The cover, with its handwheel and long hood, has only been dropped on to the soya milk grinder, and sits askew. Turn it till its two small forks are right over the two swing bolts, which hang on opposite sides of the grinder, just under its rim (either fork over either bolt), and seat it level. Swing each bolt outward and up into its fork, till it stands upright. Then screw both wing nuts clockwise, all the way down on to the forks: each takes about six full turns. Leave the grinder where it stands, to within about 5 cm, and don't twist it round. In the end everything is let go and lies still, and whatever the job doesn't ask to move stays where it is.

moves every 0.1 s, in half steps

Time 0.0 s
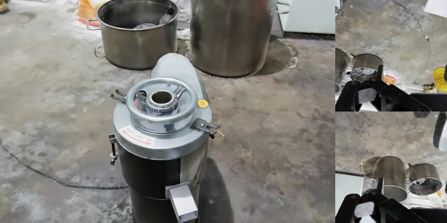C540 R578511381495588548400500490088e576466231 L398511365496589546400500491087e424467218

R492520507498488499460 L522520505497500501500
R484538512499476497460 L543540512494498499500
R479548518499470497463 L558550516492498498500
R476556523499464497473 L572558523493496496500
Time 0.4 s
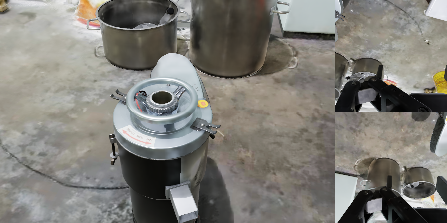C540 R576515382492588546402501481061e578465233 L403516365495590543400499490087e424466219

R474560527499460497482 L577562526493496496500
R477556526499462497491 L575558525493496496500
R477556526500462496500 L575560525493496496500
R477558526500460496500 L577560526492496493500
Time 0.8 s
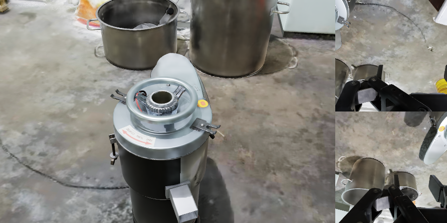C540 R572524385485589543407501464048e584461238 L412525368495592538401499489087e423461223

R479554525500462496500 L573558524494496494500
R478556527500462496500 L575560525492496493500
R480558528499460493500 L578562524491496495500
R480556528501462494500 L575558525492496493500
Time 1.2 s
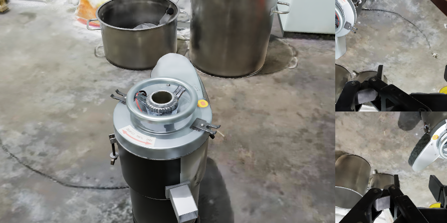C540 R568532387478590538415502447048e590456245 L422534370495594534401499489087e423455230

R480558528501462494500 L577560526491496495500
R480560528501460494500 L580562525491494495500
R483556527501462494500 L575556525493494496500
R482556529499462493500 L579556527492496493500
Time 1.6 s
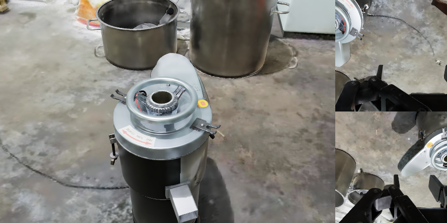C540 R565541390473591533427503432048e594452255 L432543373495595529401499487087e423450240

R481556531499460493500 L582556529492496493500
R483552532501462494500 L578552529492496493500
R483552536501462494500 L582556529491496495500
R482554538500462496500 L584558530489494494500
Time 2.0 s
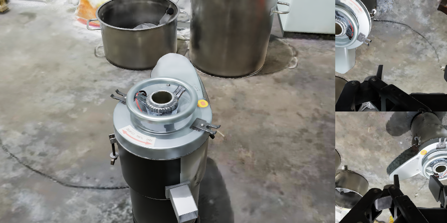C540 R561550391470592526441504420048e598448266 L441552375495597525401498486087e424445251

R483550536500464496500 L580556528490494492500
R482552538500464496500 L584558530490494492500
R481554540500462496500 L584560530490496492500
R482552538499464497500 L579556530492496493500
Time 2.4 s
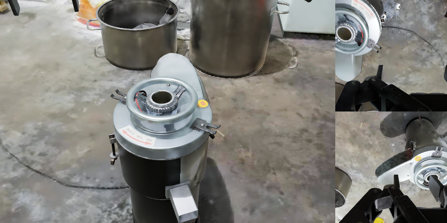C540 R558559394468593519457504410048e598445279 L451560377496598520401499485087e427441264

R481554540500464496500 L581558531491496495500
R480556541500462496500 L580560533491494495500
R481552540500464496500 L573558533492494498500
R482554541501464494500 L572560535490496497500
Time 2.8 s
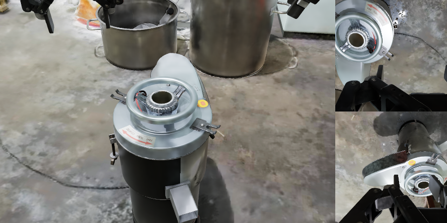C540 R554567396466593512475503403048e596443293 L462569379497599515401500484087e428440278

R484556541501464494500 L574562536490496497500
R484552541501466494500 L569558536492496498500
R486554542502464492500 L574560536493496496500
R488556539500464491500 L578562536491494495500
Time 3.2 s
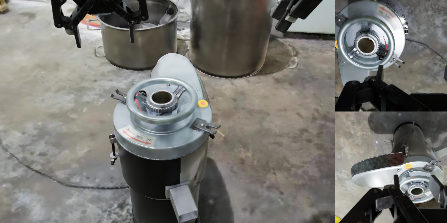C540 R550576399464593505491502400048e586442305 L471578382497599510402499483087e429442294

R492538535502472492500 L559546530495496497500
R498532538504472489500 L555542528495496497500
R493534542504468489500e280532548 L560544528495496497500
R491542541502464488500 L569548529495496497500
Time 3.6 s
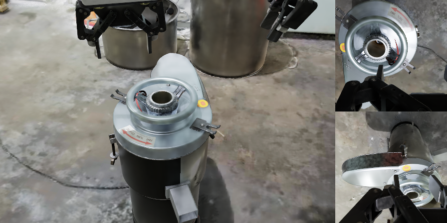C540 R547581402464593500505503400048e563443313 L478585385498600506402499481087e430445306

R493552537500464487500 L572552526493496496500
R496544528499474490500 L556542522495498497500
R495540525498478495500 L547538523496498500500
R494530524499480497500 L538530523497498501500
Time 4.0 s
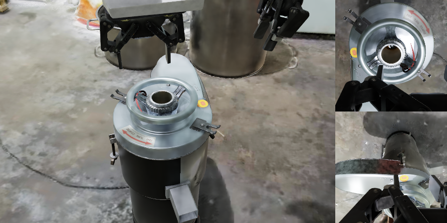C540 R546589404471596495520501402048e546449319 L486591386500600502402501481087e431450316

R489522524499482502500 L534524521497496501500
R488518523501484503500 L532520517
R486514522500488504500 L524516515
R487512520500490504500 L519514515498498504500
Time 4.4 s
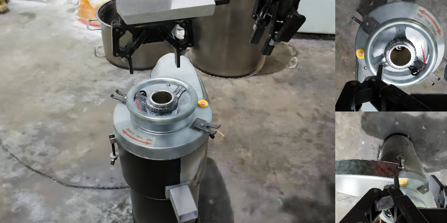C540 R546592405473596492527499404048e541452323 L491595388501600501402501480087e432453321

R487510520500490504500 L516512513
R488510518502490505500 L516510513
R488510518502490505500 L515510510
R487508516502492505500 L511506508498498504500
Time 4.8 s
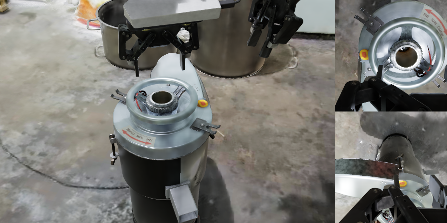C540 R545594406474596490531499405048e539454325 L493597389502600500402502479087e433455324

R490504515502496505500 L507502508
R490500515 L501500507
R489498512502498505500 L499496506
R489496512502500505500 L497496505
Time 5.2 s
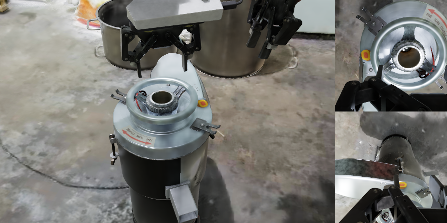C540 R545595407475596490532499405048e538455325 L494598389502600500402502479087e433456325

R489496512501500507500 L497494505
R492496511 L498494504
R496498507 L499496502
R498500504
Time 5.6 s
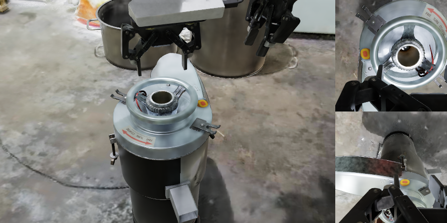C540 R544594408472595490532500405048e538455326 L494597390501600499402500478087e434456325

hold
hold
hold
hold
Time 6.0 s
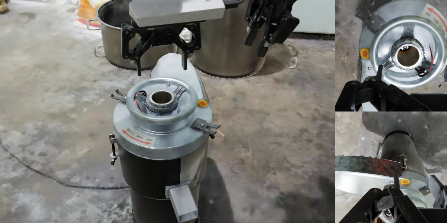C540 R543594408472595490533500405048e538456326 L494597390500600499402500478087e434456325

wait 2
L498528499
L498556499
L500576500
L506570501
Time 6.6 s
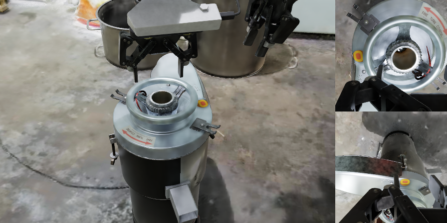C540 R543594408472595490533500405048e538456326 L492603389497600499402497479087e435458327

L513566505
L516556509
L518550510503500495500
L516544509503500495500
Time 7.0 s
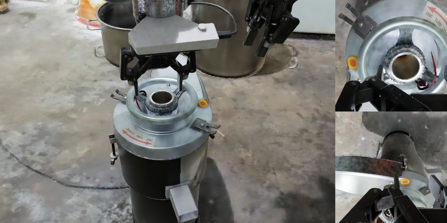C540 R543594408472595490533500405048e538456326 L492610389497600498402497479087e437462332

L516538509503500495500
L516530509503500495500
L516526509503500495500
L514526508504500493500
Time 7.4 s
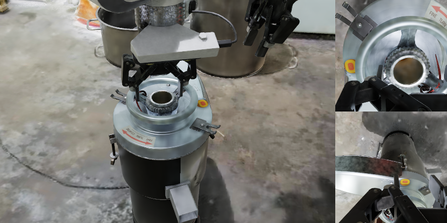C540 R543594408472595490533500405048e538456326 L492614389497600499402497479087e438464334

L514528508504500493500
L513528505504500493500
L513524505501500494500
L513518505501498494500
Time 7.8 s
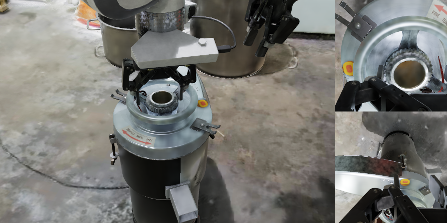C540 R543594408472595490533500405048e538456326 L492616389497600499402497479087e439465335

L515514506501498494500
L513510505503500495500
L513508505503500495500
L511508504503500495500
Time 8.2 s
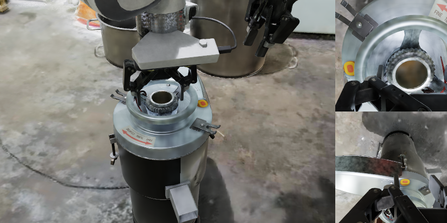C540 R543594408472595490533500405048e538456326 L493617389498600499402498479087e439466335

L510508503503500495460
L505508503502500496460
L502504501501500498460
L500502500500500500460
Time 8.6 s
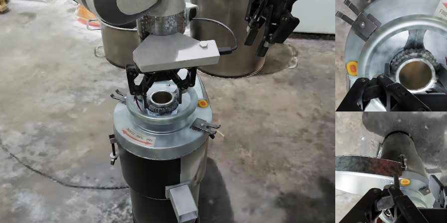C540 R543594408472595490533500405048e538456326 L494618390499600500402499479071e439467336

L500500500500500500460
L500500500500500500460
L500500500500500500460
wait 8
L500494500
L500490500
L500480500
L500468500
L500456500
L500444500
L500438500
L498430499
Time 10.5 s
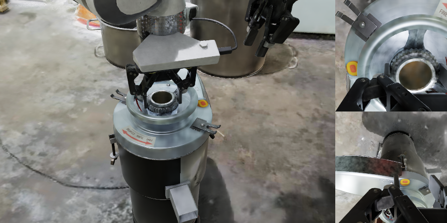C540 R543594408472595490532500405048e538456326 L494617390500600500402500479071e439467336

L498430499500484500490
L498432499500468500490
L500432500502454501490
L500434500502448501490
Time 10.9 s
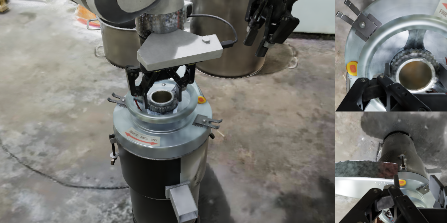C540 R543594408472595490532500405048e538456326 L494617390501600499406500465071e439466336

L500434500504446502490
L500434500504446502490
L502434501504444502490
L503434504504444500490
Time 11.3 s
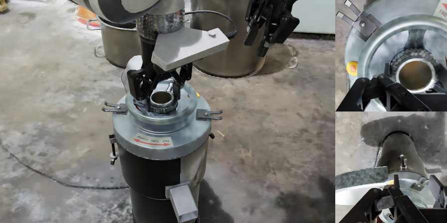C540 R543594408472595490532500405048e538456326 L494617390500600498419499441071e442466334

L503436504504444500490
L503436504504444500490
L503438504504444500490
L502438505504444500490
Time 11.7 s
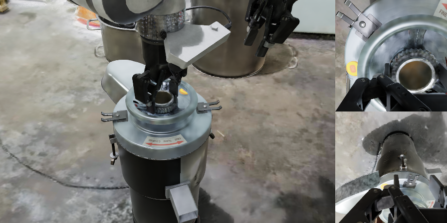C540 R543594408472595490532500405048e538456326 L494617390499600498438498421071e444466333

L502438505504460500490
L502438505503476499490
L503438504503488499490
L502438505504492497490
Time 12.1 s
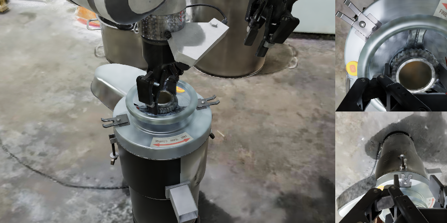C540 R543594408472595490532500405048e538456326 L494617390499600499448498414071e445466332

L503438504503494499490
L503438504
L501440503
L501442503
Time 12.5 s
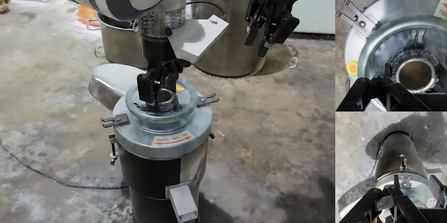C540 R543594408472595490532500405048e538456326 L494615389499600498451498413071e445464331

L501450507
L501460510
L500474512
L501490510
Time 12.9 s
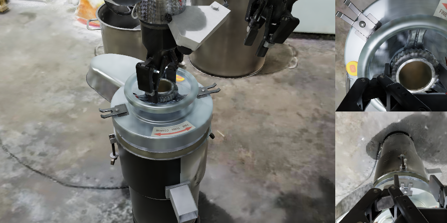C540 R543594408472595490532500405048e538456326 L494609390499600500451499413071e444461327

L501502507
L502510505
L502512505
L502510505
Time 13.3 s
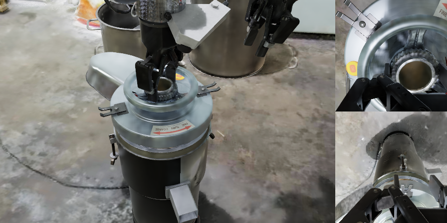C540 R543594408472595490532500405048e538456326 L494608389499600500451499413071e444460327

L503510506
L503508506
L505506507
L507504508
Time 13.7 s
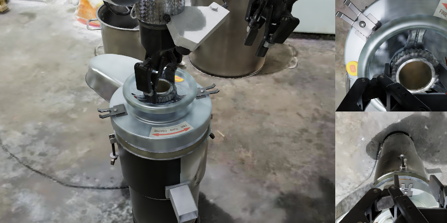C540 R543594408472595490532500405048e538456326 L493609389499600499450499413071e444461327

L507502508
L505500507
L504500505
hold
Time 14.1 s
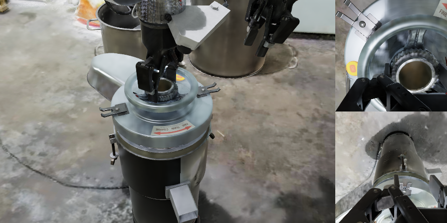C540 R543594408472595490532500405048e538456326 L494610390499600500450499413071e444461328

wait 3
L500508500
L501514503499502497490
L501522503
L503526504
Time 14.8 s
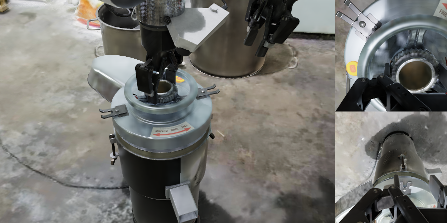C540 R543594408472595490532500405048e538456326 L494611390500600499450499413071e444462329

L503522504
L505522503
L505522503
L503522504
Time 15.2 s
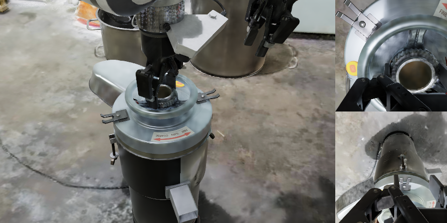C540 R543594408472595490532500405048e538456326 L494614390500600498450499413071e445464331

L503524504
L500524504
L500518504
L500518504
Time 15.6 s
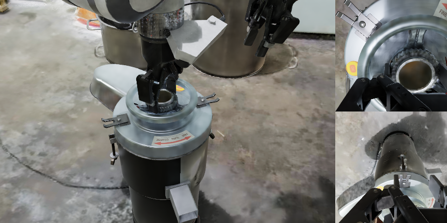C540 R543594408472595490532500405048e538456326 L494617390501600498450499413071e445466332

L500516504
L503520504
L503524504
L503526504
L503530504
L503530504
L501528503
L500528504
L500528504
L500528504
L500528504
L500528504
L500528504
R503502499e502500501 L500528504
R511510497497500496500e502502505 L500528504
R521524491495500493500e503506515 L500528504
R535540485491498491500e505512528 L500528504
R548558479486500488500e510520544 L500528504
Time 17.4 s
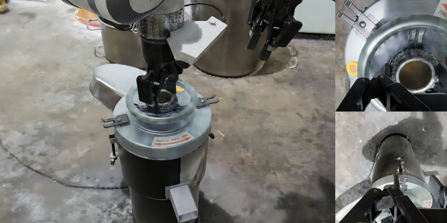C540 R546597406474596489533498406048e539456328 L494617390501600498450499413071e445466332

R561574472484500484500e514528558 L500528504
R568590467480500482500e517536569 L500528504
R570602459476500482500e523544579 L500528504
R568612451475500484500e530550587 L500528504
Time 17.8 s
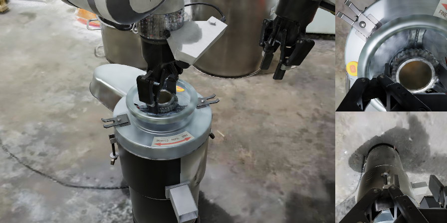C540 R555607400480596481533488406048e543459335 L494617390501600498450499413071e445466332

R562618445473500487500e540556593 L500528504
R552620442473500492500e553560595 L500528504
R540620440472500496500e566562596 L500528504
R523618442474500502500e582566593 L500528504
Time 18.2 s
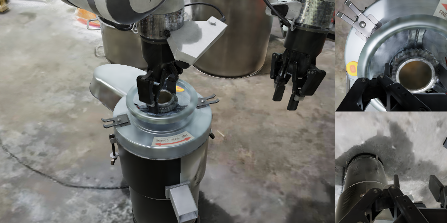C540 R562622391485594470534476409048e551464346 L494617390501600498450499413071e445466332

R504612447476500507500e593566588 L500528504
R484604455479502514500e606568581 L500528504
R466592466483502518500e616566571 L500528504
R450578479488504523500e625564559 L500528504
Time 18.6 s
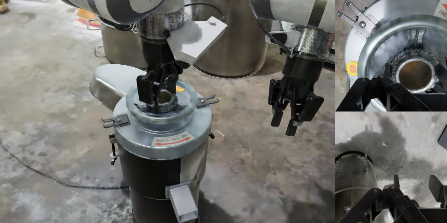C540 R561633384480590462537471412048e565470354 L494617390501600498450499413071e445466332

R437562495495506527500e632562547 L500528504
R426544514499508531500e634560534 L500528504
R421526532503510531500e635558524 L500528504
R421510548507512533500e633554511 L500528504
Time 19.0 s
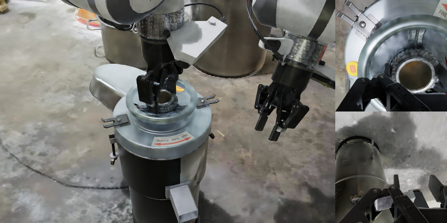C540 R552637387469588465539478411048e582475358 L494617390501600498450499413071e445466332

R425496562510512533500e628552504 L500528504
R432484570512514532500e619550495 L500528504
R441476575513514530500e610546492 L500528504
R449472572512514527500e598544488 L500528504
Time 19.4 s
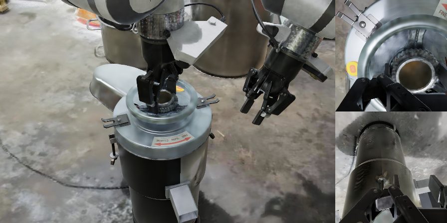C540 R544632397456586474537491408048e597478356 L494617390501600498450499413071e445466332

R457472566512512525500e584540489 L500528504
R464478553509512521500e569538490 L500528504
R471488537505510516500e552536497 L500528504
R475498521500506512500e538532502 L500528504
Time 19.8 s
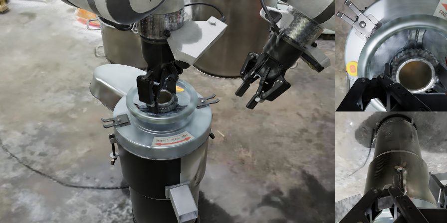C540 R542627405450585482534500406048e604479353 L494617390501600498450499413071e445466332

R476506510497504510500 L500528504
R478510506495504509500 L500528504
R479510505496504507500 L500528504
R482510504496504507500 L500528504
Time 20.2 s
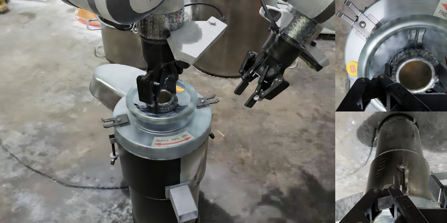C540 R541627405449584483534501406048e605480353 L494617390501600498450499413071e445466332

R482510504496504507500 L500528504
R485510503496504507500 L500528504
R492508502497504505500 L500528504
R496506503 L500528504
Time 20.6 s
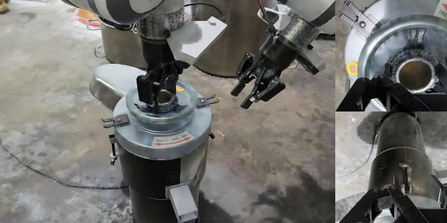C540 R539628406447583482532501405048e607483354 L494617390501600498450499413071e446466332

L500528504
L500528504
R499496497 L500528504
R500494496 L500528504
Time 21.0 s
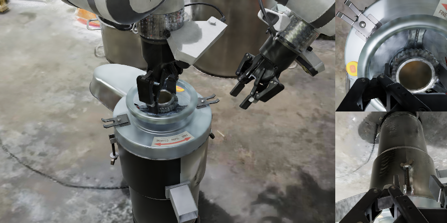C540 R539628406446582483531501405048e608484354 L494617390501600498450499413071e446466332

R502496496 L500528504
R505496496 L500528504
R505498496 L500528504
R505498496 L500528504
R505498496 L500528504
R505498496 L500528504
R505498496 L500528504
R505498496 L500528504
R504498493 L500528504
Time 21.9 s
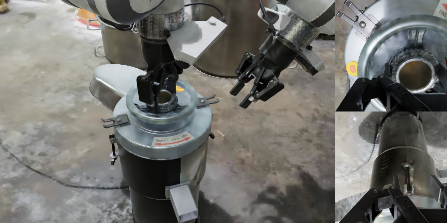C540 R539628406446582483532501405048e608483354 L494617390501600498450499413071e446466332

R503500495 L500528504
R501500494 L500528504
R502502496 L500528504
L500528504
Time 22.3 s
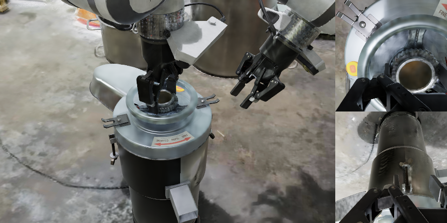C540 R539628406446582482532501405048e608483354 L494617390501600498450499413071e445466332

R498506499 L501514503502500501514
R492510498499500502500 L500500500500500500514
R488512498498498504500 L500488500500500500514
R485516499 L497480496500500500509
